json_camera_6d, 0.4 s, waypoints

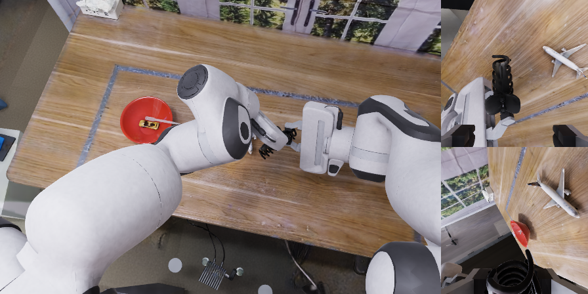R 180 -33 895, -90 -18 39, 10 79 61, 35. L 107 -59 820, 56 19 81, -54 -65 53, 66. Camera 1022, 0 -35 -94
{"right": {"position": [0.180, -0.033, 0.895], "rotation": [0.418, -0.586, 0.694, 0.098, 0.789, 0.607], "gripper": 0.035}, "left": {"position": [0.107, -0.059, 0.820], "rotation": [-0.632, 0.730, 0.259, -0.541, -0.655, 0.528], "gripper": 0.066}}

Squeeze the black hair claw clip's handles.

{"right": {"position": [0.176, -0.045, 0.902], "rotation": [0.415, -0.619, 0.667, 0.065, 0.751, 0.657], "gripper": 0.030}, "left": {"position": [0.106, -0.058, 0.819], "rotation": [-0.632, 0.731, 0.257, -0.541, -0.654, 0.529], "gripper": 0.068}}
